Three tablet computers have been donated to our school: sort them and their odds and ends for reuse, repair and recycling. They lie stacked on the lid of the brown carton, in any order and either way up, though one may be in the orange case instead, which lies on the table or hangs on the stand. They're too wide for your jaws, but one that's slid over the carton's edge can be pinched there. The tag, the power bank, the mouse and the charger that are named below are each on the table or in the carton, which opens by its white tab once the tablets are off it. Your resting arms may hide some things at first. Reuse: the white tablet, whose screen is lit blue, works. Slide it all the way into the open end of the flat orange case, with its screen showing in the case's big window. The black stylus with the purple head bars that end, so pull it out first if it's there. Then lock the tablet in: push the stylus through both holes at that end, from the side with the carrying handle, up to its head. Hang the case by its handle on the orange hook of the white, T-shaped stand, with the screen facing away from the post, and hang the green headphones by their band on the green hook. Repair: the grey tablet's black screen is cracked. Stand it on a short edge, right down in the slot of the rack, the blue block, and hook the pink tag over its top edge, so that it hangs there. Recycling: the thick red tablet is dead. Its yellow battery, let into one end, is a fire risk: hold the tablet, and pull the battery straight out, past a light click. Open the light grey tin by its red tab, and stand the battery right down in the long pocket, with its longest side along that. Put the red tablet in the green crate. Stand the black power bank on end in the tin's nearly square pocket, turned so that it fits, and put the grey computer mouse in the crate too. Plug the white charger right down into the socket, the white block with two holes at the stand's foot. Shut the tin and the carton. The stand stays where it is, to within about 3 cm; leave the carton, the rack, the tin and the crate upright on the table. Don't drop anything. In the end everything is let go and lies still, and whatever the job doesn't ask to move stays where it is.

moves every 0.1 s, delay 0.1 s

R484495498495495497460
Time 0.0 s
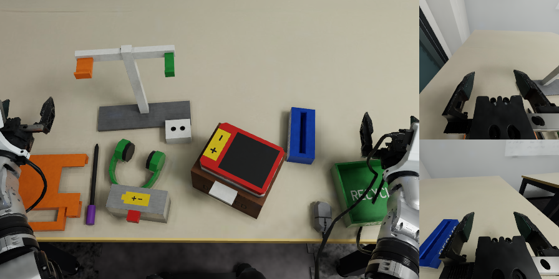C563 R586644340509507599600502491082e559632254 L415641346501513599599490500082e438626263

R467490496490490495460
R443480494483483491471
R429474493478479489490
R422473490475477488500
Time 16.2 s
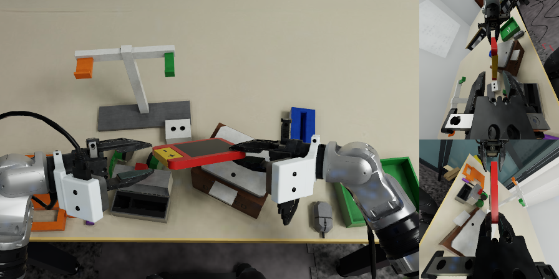C563 R508624310408531525498433575012e570616258 L481620306590530531504565424028e431628253

L512507502500501501493
L508506501
L508505501
L508504502e500499502
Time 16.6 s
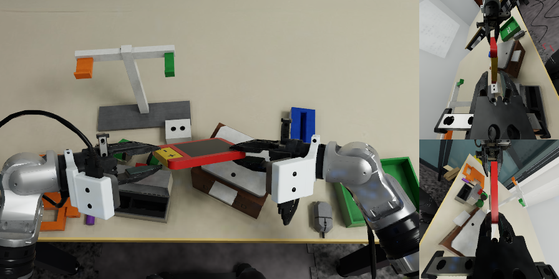C563 R508624310408531525498433575012e570616258 L483621307590530531504565424024e432629254

L510505502
L510506501
L508504500
L505503500
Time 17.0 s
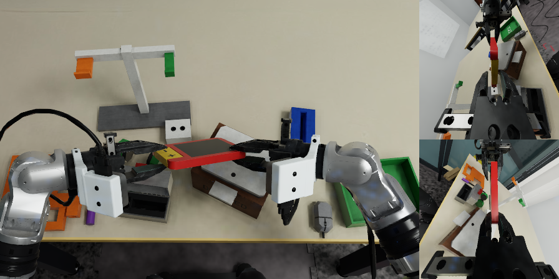C563 R508624310408531525498433575012e570616258 L485622308590530531504565424024e432628254

L503502500500500501476
L503502499500500500476
L503502499500501500488
L503501499500501500489
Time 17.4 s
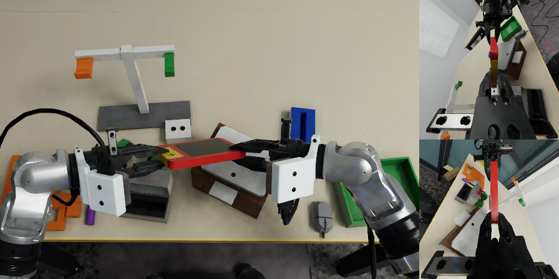C563 R509624310408531525498433575012e570616258 L486622308590530531504565424012e433628254

L502501499500501501489
L502501499
L501501499
L501501499
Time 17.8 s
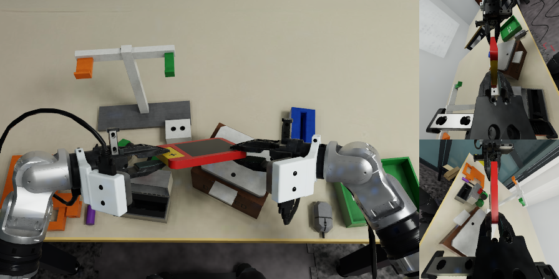C563 R509624310409532525498434575012e570616258 L486623308590531531504565424012e433628254

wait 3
R502500500 L497499498
R505501501 L494498496
R507502502 L490497496
R510503504 L487495497
R512504506 L485496498
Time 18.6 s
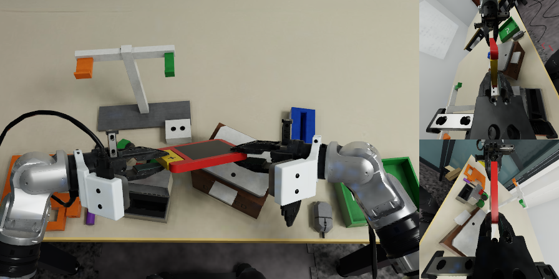C563 R508624309407529522496432573012e569617258 L485622306591530528501566425012e432628254

R515505507499503499490 L482496499
R515506508499504499490 L484498501499497500490
R511503505 L488498500
R509504503 L489496499
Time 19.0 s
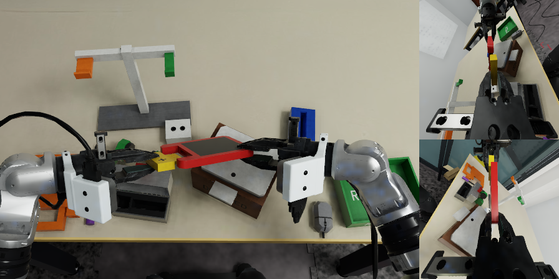C563 R512625311408529524498432573012e569617258 L482621305591531529501566425012e431628253

R508505503 L489495500
R508505502 L489495500
R508504502 L489495500e492493495
R508504502 L489495499e491492494
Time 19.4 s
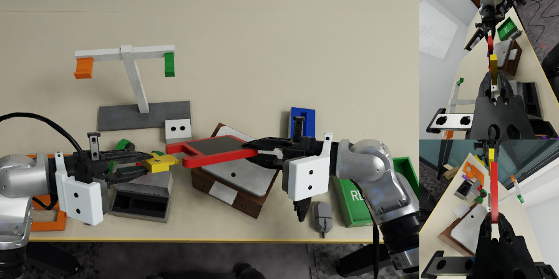C563 R514626312408529525498432573012e569617258 L479620305590531529501566425012e430627252

R506504502 L492497500
R504503501 L496498500
R503503501 L496499501
R502502501 L496499502
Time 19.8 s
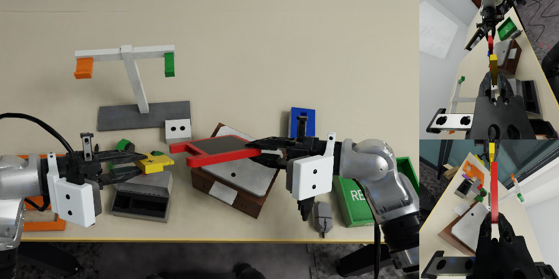C563 R515626312408529525498432573012e569617258 L478620304591531529501566425012e428626251

R502502501 L496499502
R502502501 L496498502
R502502501 L498498501
R502502501 L498499501
